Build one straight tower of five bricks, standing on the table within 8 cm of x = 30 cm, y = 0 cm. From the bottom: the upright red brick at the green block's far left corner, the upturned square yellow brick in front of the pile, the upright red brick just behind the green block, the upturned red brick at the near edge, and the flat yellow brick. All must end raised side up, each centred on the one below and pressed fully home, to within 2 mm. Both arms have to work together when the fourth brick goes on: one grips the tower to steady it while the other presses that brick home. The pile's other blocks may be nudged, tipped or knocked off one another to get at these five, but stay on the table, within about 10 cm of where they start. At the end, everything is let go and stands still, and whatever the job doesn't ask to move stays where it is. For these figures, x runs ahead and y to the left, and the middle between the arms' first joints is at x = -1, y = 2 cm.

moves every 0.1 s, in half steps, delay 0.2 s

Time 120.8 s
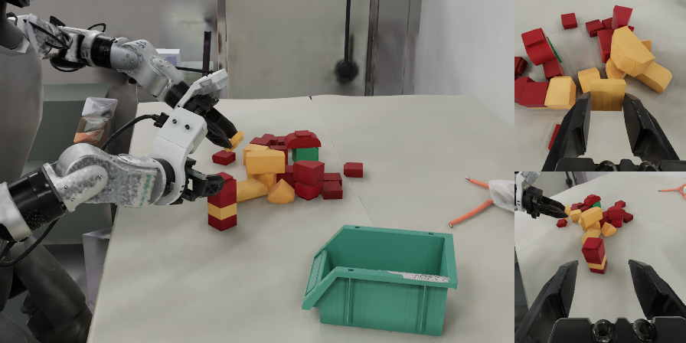C523 R484601480536531588585528455052e428593422 L490614539579554470463502407030e414582571

R510454573563464582500 L496404406490524405490
R511456567560466577500 L492406403492526403490
R509462552546472563500 L487418409495524412490
R507468542538476551500 L484434416497522420490
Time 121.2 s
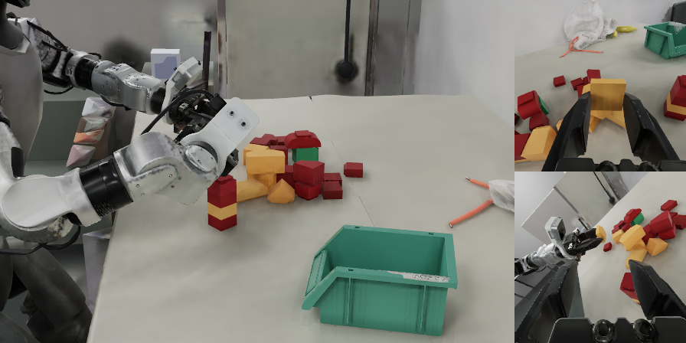C523 R487591494506502600564577495052e444591432 L491596522590499457457519411030e411592566

R503478527523484530500 L483450432499518437490
R501486518515490519500 L485466445500516451490
R498490510507494507500 L488484465501510472490
R496488510506496503500 L490494478501506484490e503516480
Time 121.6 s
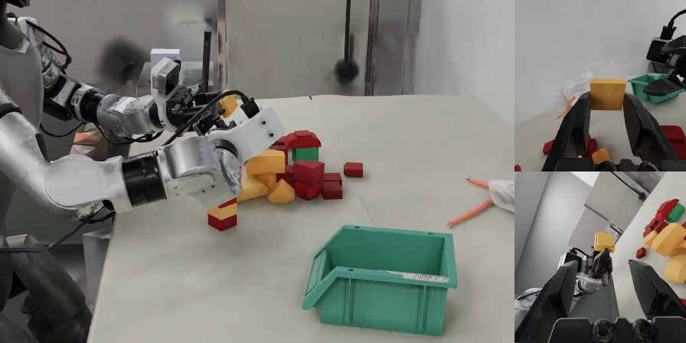C523 R488589498500490599549587509052e449590438 L489587512580468450459532415030e414601559

R496486510 L492500488501504494490
R496486510 L495500495
R497486508 L496504499
R497486508504496499500 L496504499
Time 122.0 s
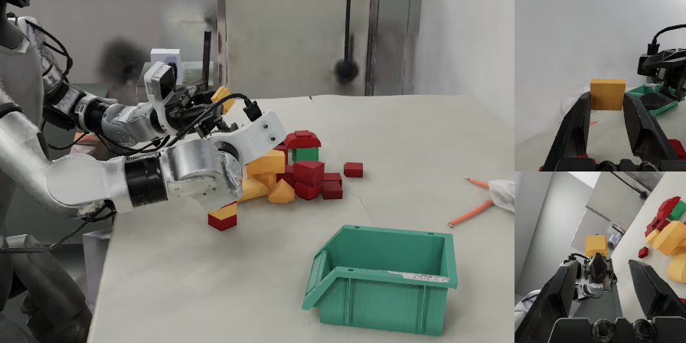C523 R488589498500489599547588510052e449590439 L489586509577463447459536416030e415603556

R497486508504496499500 L496504497
R497486508504496499500 L496504497
R497488508 L496506497
R497488508 L496504497
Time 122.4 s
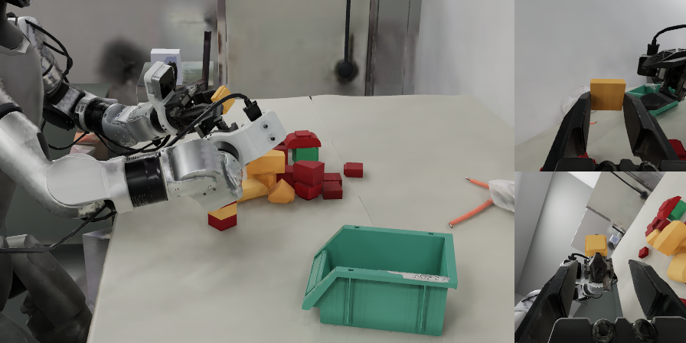C523 R488589498500489599547588510052e450590439 L489586509576463447459536416030e415603556

R497490506 L496504497
R497492506 L496504497
R497492506 L496504497
R497492506 L496504497
R497492506 L498504498
R497492506 L498502498
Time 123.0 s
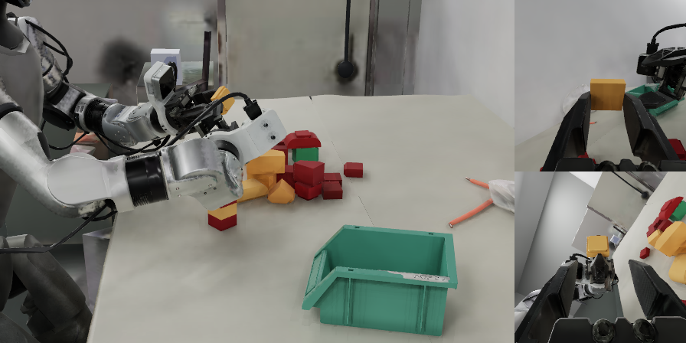C523 R488589498499488599547587511052e450589439 L489586509577463447459536416030e415603556

R497492506
R499496504
hold
hold
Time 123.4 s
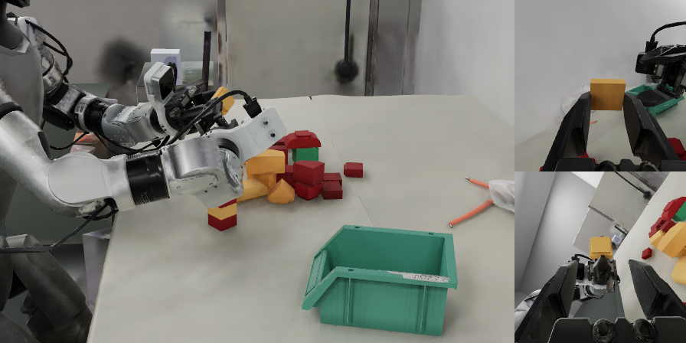C523 R488588499498487599547587512052e450589439 L488586509577463447459536416030e415603556

hold
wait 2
R499498508
R498498514498498498500
R498496526
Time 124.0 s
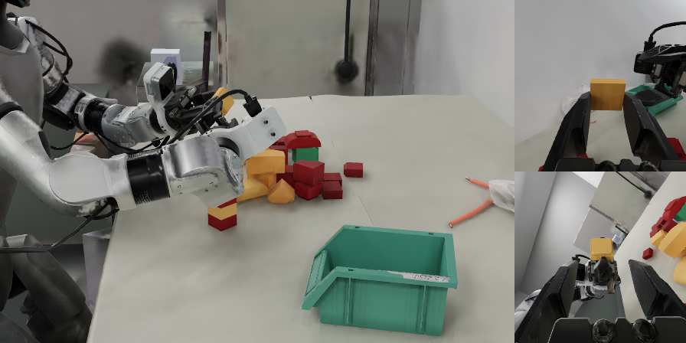C523 R488588500498487599547587512052e450589440 L488586509576463447459536416030e415603556

R498494536
R498496536
R499492528
R500490524
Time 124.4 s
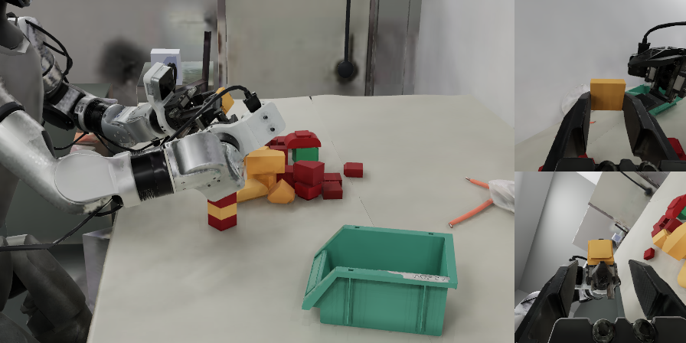C523 R487588505496488599547587512052e451590443 L488586509576463447459536416030e415603556

R499490528
R500490526
R500490522
R502492513
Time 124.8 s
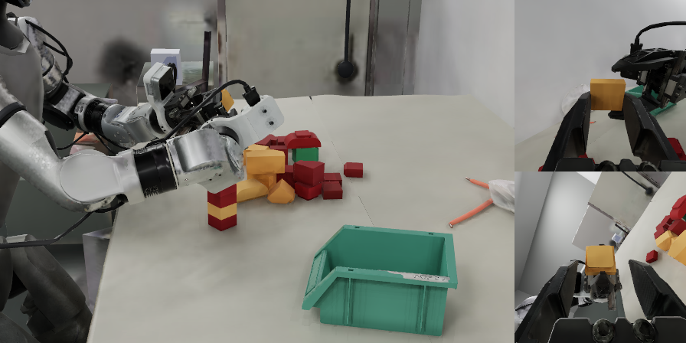C523 R487587510496488599548587512052e451591445 L488586509576463447459536416030e415603556

R501494508
R502494502
R502496502
R500496500
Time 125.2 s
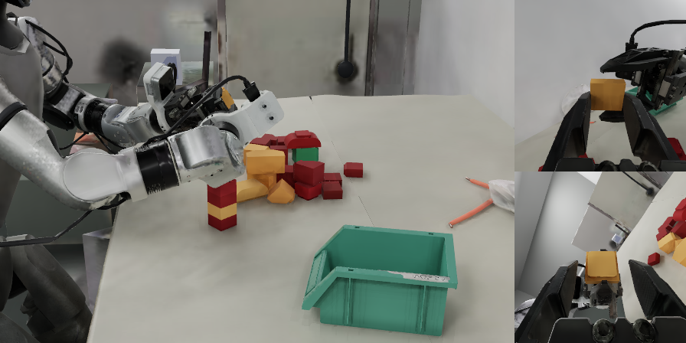C523 R487587511496488599548587512052e452591447 L488586509576463447459536416030e415603556

R500496500
R500496500
R500496500
R500496500
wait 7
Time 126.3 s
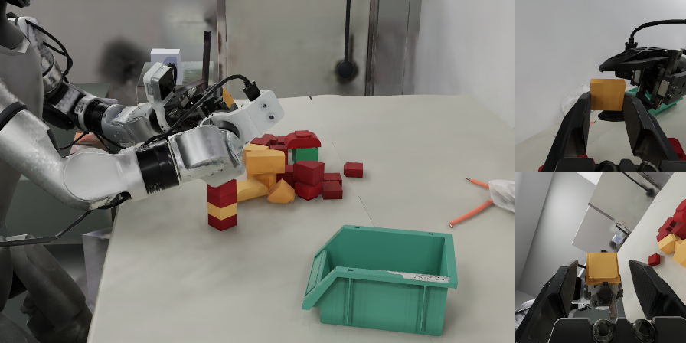C523 R487586511497488599548587512052e452591447 L488586509576463447459535416030e415603556

hold
R500500500500500500460
R500500500500498500460
R500500500500500500462
R500500500500498500471
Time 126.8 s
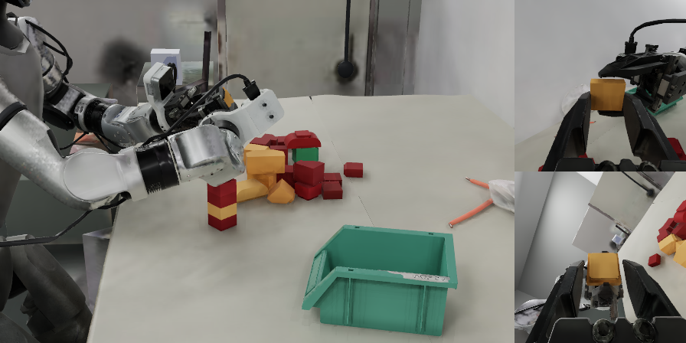C523 R487586511497488599548587512031e452591447 L488586509576463447459535416030e415603556

R500500500500500500471
R500500500500500500471
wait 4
L500502500500500500523
L500502500500500500523
L500502500500500500520
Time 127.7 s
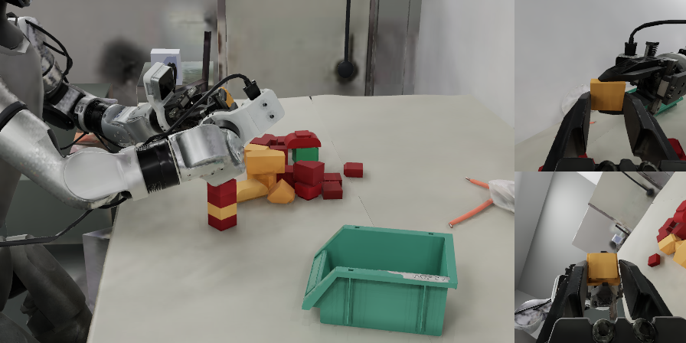C523 R487586511497488599548587512031e452591447 L488586509576463447459535416032e415603556

hold
hold
hold
hold
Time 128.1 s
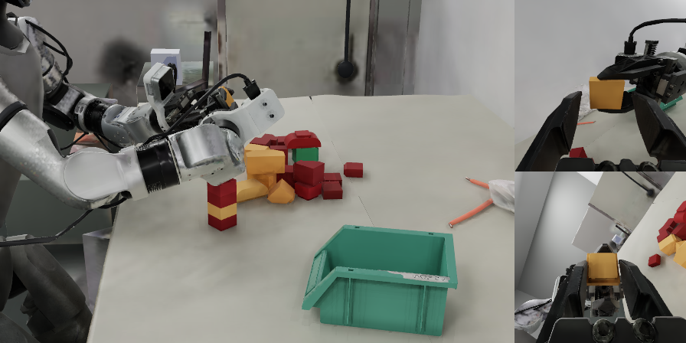C523 R487586511497488599548587512031e452591447 L488586509576463447459535416052e415603556

L493502505
L488504508
L472514522502500502500
L456518531501502504500
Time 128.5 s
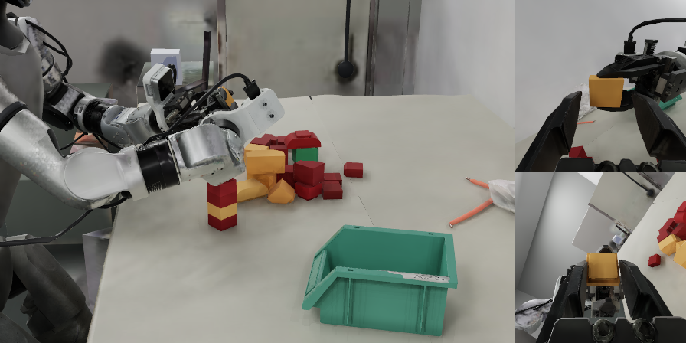C523 R487586511497488599548587512031e452591447 L487588509577464447458535416052e413603557

L453528537505506519500
L459530536505510531500
R499502492 L475536528509514552500
R501504484 L490542521513516567500
